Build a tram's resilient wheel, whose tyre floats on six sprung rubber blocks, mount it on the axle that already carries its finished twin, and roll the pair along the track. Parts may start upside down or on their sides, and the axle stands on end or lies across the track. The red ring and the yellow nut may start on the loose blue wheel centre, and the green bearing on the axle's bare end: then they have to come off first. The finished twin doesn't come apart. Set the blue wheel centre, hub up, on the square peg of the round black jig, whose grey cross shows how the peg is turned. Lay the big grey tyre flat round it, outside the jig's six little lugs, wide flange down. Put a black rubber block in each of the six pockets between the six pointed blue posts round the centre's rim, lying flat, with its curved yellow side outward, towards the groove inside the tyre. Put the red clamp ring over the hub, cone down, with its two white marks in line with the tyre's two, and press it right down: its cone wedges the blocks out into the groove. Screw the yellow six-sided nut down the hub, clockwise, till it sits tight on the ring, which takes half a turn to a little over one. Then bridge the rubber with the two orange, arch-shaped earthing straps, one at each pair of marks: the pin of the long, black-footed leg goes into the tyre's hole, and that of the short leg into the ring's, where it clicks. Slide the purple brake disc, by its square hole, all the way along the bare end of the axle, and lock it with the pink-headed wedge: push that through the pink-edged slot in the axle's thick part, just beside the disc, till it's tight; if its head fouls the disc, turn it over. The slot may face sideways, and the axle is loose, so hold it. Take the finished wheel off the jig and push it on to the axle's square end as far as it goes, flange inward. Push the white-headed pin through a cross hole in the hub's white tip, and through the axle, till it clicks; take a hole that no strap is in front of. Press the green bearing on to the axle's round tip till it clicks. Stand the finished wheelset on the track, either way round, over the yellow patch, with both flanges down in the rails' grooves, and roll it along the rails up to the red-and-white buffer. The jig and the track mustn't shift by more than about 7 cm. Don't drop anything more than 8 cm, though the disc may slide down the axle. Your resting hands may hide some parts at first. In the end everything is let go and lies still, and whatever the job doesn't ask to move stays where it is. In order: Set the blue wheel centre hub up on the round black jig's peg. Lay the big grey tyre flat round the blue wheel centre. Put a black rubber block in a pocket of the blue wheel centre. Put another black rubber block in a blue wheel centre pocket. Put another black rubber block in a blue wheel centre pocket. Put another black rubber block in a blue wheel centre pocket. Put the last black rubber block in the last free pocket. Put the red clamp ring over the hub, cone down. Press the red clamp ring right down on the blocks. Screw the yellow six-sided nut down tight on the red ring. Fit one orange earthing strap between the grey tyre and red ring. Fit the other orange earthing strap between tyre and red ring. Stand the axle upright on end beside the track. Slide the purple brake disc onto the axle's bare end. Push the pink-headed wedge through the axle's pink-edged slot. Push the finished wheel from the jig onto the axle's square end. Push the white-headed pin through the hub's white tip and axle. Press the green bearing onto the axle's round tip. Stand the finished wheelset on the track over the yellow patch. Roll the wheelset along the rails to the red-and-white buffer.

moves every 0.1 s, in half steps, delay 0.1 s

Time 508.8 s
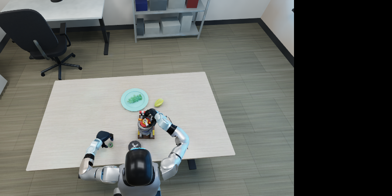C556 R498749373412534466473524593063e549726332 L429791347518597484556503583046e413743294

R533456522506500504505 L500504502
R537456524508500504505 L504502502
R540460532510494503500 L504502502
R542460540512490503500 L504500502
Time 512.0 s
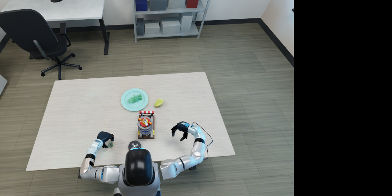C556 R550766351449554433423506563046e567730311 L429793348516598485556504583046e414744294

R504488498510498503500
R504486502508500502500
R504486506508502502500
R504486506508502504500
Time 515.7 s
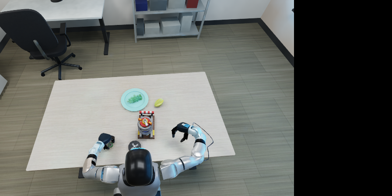C556 R550766350451554432421505561046e567730310 L429799347515598486556503583037e416747296

R500484508508502504500 L500500498500500500490
R500484508508502504500 L500500498500500500490
R502486508508504504500 L500500498500500500490
R502486506508504504500
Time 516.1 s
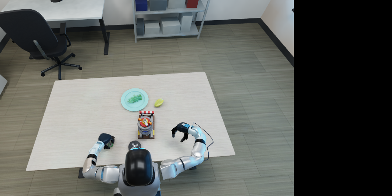C556 R550766350451554432421505561046e567730310 L429799347515598486556503583031e416747296

R504484506508502504500
R504486506508502502500
R504486506508502502500
R502486508508502504500
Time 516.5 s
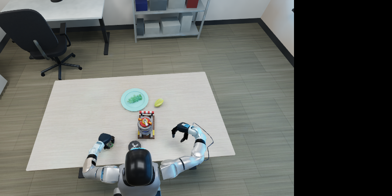C556 R550766350451554432421505561046e567729310 L429799347515598486556503583031e416747296

R504486506506502504500
R502486506506502504500
R500484508508502504500
R499484510510502505500
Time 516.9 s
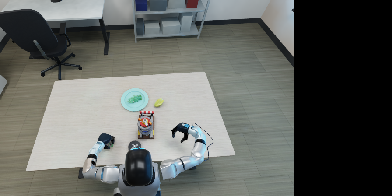C556 R550766349451554432421506561046e567730310 L429799347515598486556503583031e416747296

R501484510508504504500
R504486508508502504500
R504486508508502504500
R502484508508502504500
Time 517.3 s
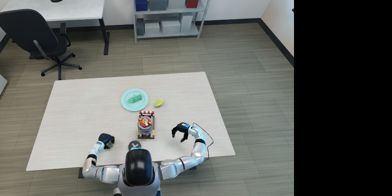C556 R550766350451554432421505561046e567730310 L429799347515598486556503582031e416747296

R500484508508502504500
R500484508508502504500
R502484508508502504500 L498482500
R502484508508504504500 L498464500
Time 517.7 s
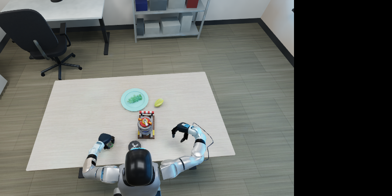C556 R550766350451554432421506561046e567730310 L429799346515598485557504582031e416747295

R502484508508504504500 L506442504502502498490
R502484508508502504500 L513430513504504496490
R504486506508502504500 L529412518502508496490
R504486506508502504500 L545398522502510494490
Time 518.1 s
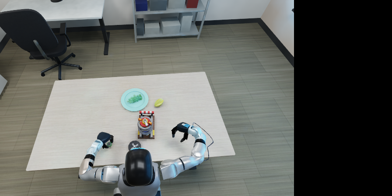C556 R550766350451554432421505561046e567729310 L429791346513598483558506581031e413743293

R502486508508502504500 L563388527504512494490
R502486508508502504500 L572386532504512494490
R502486508508502504500 L578390532504510496490
R500486508508502504500 L579396530502508498490
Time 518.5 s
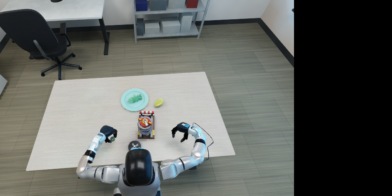C556 R550766350451554432421505561046e567729310 L438772351513598483564505577031e411738296

R500486508508502504500 L581402530502508498490
R502486508508502504500 L585406530500508496490
R504486508508504504500 L585414528498508498490
R502486508508502504500 L585416528498506498490
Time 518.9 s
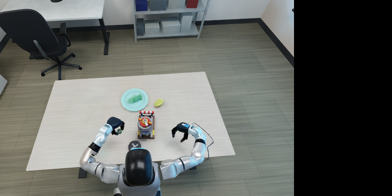C556 R550766350451554432421505561046e567729310 L453754357513598484569503573031e415735308

R502486506508502504500 L587420529498508500490
R502486506508502504500 L587424531498506500490
R502486506508502504500 L582430534498506502490
R502486508508502504500 L580434536498504502490
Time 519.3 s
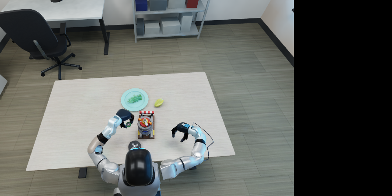C556 R550766350451554432421505561046e567730310 L469739362512598482574503568031e425730322

R502486508508502504500 L580442536498506502490
R502488506506502504500 L580446536500506500490
R500488506506502504500 L572464534500508500490
R500488506506502504500 L560478531502508502490
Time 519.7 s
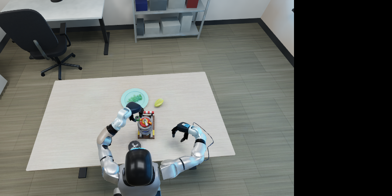C556 R550765350451555433421504561046e567729310 L484729367511597480577504563031e438722331

R500490506506502504500 L549488527502508502490
R502490506506502502500 L541488520504508500490
R502490506504502502500 L527500513504506500490
R500490504 L518508507504504500490
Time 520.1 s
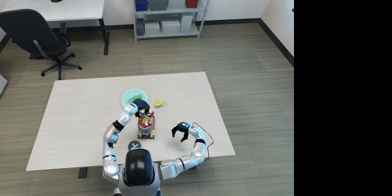C556 R550765350450555433421504561046e567729310 L492728371509597478580506560031e446718334

R502490504 L514510503504504498490
R502490504506502504500 L512510503
R502490504506502504500 L512510503506504500490
R500490504506502504500 L512508503506504500490
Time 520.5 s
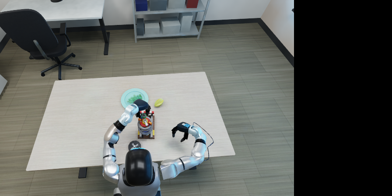C556 R550765350451555433421504561046e567729310 L493731372510597478581506559031e447720334

R500490506506502504500 L512508503506504500490
R502490506 L512504501506504500490
R502490506 L510498501506504500490
R500490506 L510494501
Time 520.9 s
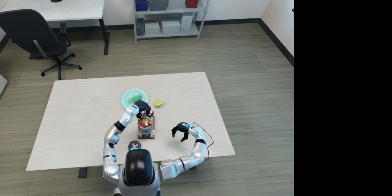C556 R550765350450555433421504561046e567729310 L493734372509597478581506558031e447721334

R500490506 L510490501
R500490506 L510490501
R500490506 L510492501
R500490506 L510490501
R498490506 L510492501
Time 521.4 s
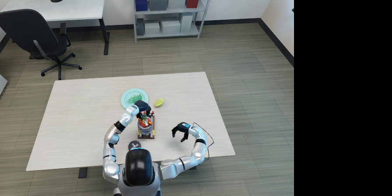C556 R550765350450555433421504561046e567729310 L493734372509597478581506558031e447721334

R500492504 L510490501
R500492504 L510490501
R500492504 L510490501
R500494504 L510490501
R500494504 L510490501
R500494504 L506492502
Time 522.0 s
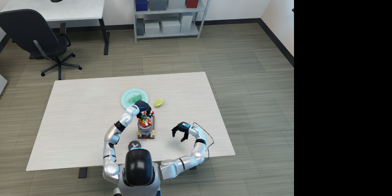C556 R550765350450555433421503562046e567729310 L494734372509597478582505557031e447721334

R500494504 L504494502
R500494504
R500492504
R498492504
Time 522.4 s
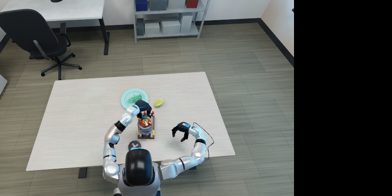C556 R550765350450555433421503562046e567729310 L494734372509598480582504557031e448721334

R498492504 L502504498
R500494504 L500510498
R502494504 L500510498
R502494504 L500512498
R500492504 L500516498
R500492504 L498514498
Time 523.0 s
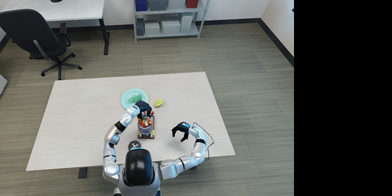C556 R550765350450555433421503562046e567729310 L494735372509598480582504557031e447722334

R500494504 L500508498
R500494504
R500492504
R500492504
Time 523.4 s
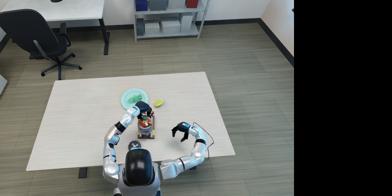C556 R550765350450555433421503561046e567729310 L494736372509598480582504557031e447723334

R500494504
R500492504
R500494504
R500494504
R500494504
R500494504
R502494504
R502494504
R500494504
R500492504 L498502500
R500492504 L496504500
R500494502 L496508500
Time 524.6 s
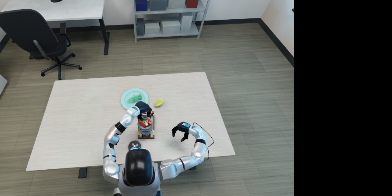C556 R550765350450555434421502562046e567729310 L494737371509598480582504557031e447723334

R500496502 L496510500
R500496502 L498512500
R500496502 L500512502
R500496502 L500512502
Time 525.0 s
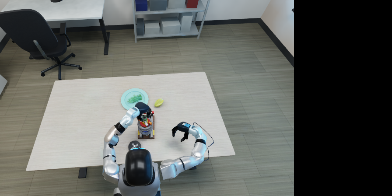C556 R550764350450555434421502562046e567729310 L494739371509598480582504557031e446725333

R500496502 L500514500
R500496502 L500512500
R500496502 L500508498
R500496502
